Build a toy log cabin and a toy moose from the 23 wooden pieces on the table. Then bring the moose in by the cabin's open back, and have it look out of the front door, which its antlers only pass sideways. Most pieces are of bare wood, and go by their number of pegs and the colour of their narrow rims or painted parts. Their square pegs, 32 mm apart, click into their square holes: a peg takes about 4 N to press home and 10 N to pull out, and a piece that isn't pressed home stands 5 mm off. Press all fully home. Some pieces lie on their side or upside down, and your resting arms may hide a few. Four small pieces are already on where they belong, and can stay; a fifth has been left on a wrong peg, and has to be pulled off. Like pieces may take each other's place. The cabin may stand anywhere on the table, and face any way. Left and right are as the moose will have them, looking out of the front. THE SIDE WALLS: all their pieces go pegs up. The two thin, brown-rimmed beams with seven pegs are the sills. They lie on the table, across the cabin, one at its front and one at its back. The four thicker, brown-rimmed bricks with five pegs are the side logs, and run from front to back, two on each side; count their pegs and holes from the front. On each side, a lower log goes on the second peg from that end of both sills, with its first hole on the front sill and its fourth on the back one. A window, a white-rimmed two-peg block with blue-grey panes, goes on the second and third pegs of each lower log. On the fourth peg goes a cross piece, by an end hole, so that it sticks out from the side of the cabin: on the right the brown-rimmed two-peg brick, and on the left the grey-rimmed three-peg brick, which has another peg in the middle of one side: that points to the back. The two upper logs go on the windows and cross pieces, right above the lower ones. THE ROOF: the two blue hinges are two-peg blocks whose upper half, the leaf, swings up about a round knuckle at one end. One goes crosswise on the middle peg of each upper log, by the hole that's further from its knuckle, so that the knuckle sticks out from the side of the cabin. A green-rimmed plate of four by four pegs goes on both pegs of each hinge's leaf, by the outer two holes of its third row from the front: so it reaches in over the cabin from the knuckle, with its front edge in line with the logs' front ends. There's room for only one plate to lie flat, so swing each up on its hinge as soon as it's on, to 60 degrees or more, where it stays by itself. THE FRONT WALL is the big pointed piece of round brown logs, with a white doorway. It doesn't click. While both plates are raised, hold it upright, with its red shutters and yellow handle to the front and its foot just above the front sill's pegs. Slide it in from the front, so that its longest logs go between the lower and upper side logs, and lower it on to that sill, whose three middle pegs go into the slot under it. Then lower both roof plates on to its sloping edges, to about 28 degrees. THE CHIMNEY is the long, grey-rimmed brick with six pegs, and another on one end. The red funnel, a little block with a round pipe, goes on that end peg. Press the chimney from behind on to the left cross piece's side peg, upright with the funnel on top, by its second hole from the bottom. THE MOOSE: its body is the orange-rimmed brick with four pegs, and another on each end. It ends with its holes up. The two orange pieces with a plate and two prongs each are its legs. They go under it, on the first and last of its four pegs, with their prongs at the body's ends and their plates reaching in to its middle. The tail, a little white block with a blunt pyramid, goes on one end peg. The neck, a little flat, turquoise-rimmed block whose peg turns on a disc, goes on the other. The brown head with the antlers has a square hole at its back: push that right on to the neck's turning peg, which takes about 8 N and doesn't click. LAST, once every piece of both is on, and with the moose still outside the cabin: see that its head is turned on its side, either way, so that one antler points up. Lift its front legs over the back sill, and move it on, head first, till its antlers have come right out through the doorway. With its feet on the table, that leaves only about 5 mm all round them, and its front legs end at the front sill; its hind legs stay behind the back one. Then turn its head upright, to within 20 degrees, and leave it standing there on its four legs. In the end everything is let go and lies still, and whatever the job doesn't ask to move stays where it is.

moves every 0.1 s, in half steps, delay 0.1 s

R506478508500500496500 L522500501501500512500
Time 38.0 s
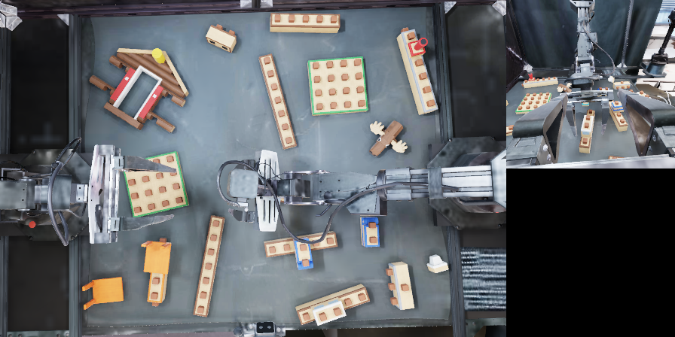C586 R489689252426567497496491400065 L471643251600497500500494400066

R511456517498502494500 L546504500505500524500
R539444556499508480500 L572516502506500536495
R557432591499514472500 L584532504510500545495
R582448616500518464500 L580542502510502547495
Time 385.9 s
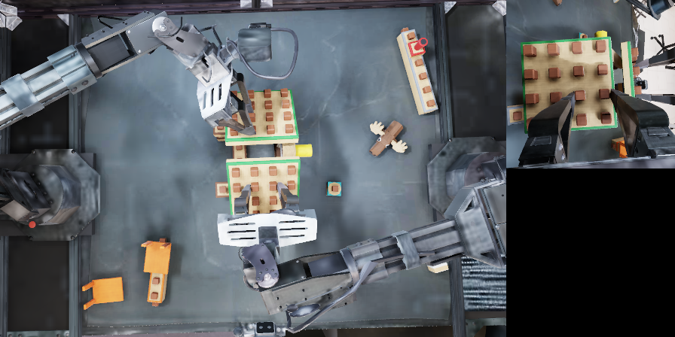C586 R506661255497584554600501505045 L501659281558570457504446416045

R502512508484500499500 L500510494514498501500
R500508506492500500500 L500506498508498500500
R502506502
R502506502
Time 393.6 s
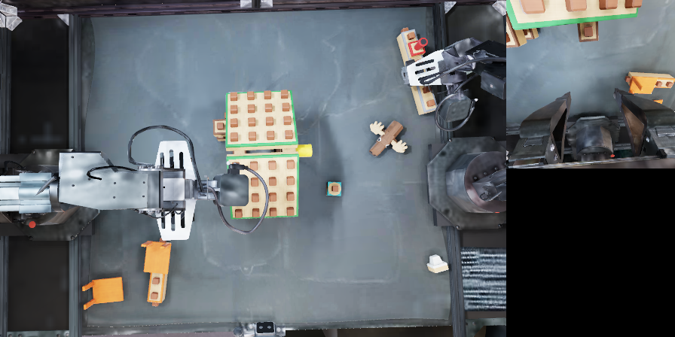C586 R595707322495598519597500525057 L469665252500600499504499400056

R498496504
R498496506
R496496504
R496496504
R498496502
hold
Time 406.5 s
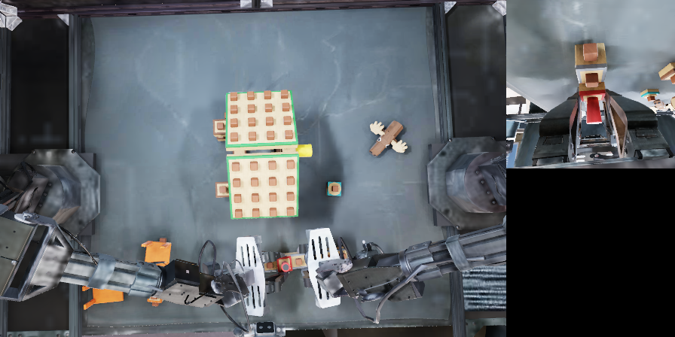C586 R528707213478598497488500599031 L519700214558581507487500599030

R514528507502502492490 L512456493498502492490
R514528507502502492490 L512448493498502492490
R516530507502500492490 L512440493498502492490
R516528507502500492490 L512434493499502490490
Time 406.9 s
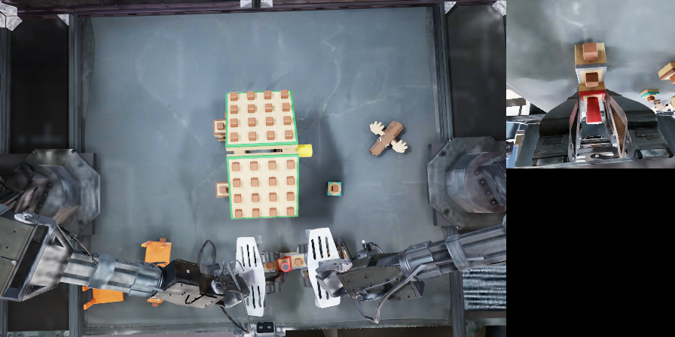C586 R528707213478597497488501599031 L519700214556582508488499599030

R518528505502500492490 L514434493497502488490
R518528505502500492490 L516434493497500488490
R516522505502500492490 L518438491497502488490
R512516503502500494490 L516446493497502488490
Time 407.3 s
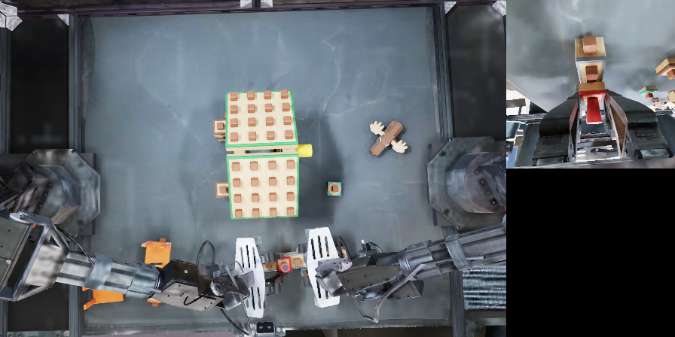C586 R528707213478597496488501599031 L520695213558581508487500599030

R510512503 L508472496498502494490
R508510500502500496490 L506478496498502494490
R506506500 L506484496
R502500500500500498490 L504492498
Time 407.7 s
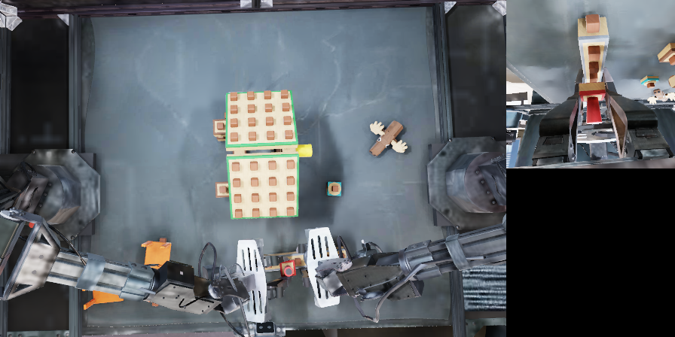C586 R528707213478597496488501599031 L521692213560580506489501599030

R504502498 L502496500
R504502500
R504502500
R502502500
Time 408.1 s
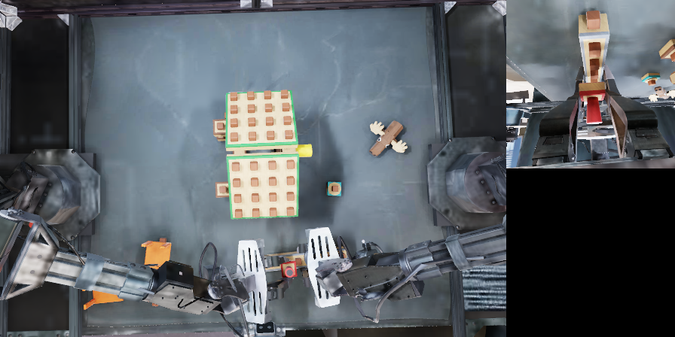C586 R528707213478598497488501599031 L521691213561579506489501599030

hold
R502502498
hold
hold
hold
